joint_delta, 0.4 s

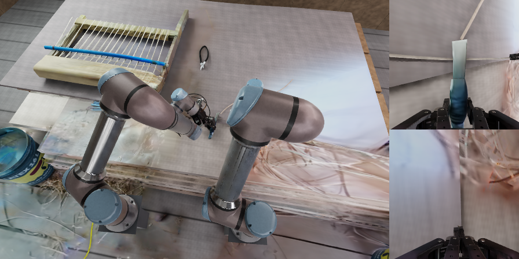R joints 76 -62 115 -144 -95 -92, 544 -307 73, -2 -8 -100, -98 20 0, 2. L joints 54 -42 107 -172 -127 -204, 507 -116 37, -16 -62 -77, -24 -73 64, 31. Camera -82 -45 1107, 47 2 -88, 7 -100 1

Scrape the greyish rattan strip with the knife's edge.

R436471516509500435498 L500500500499500500469
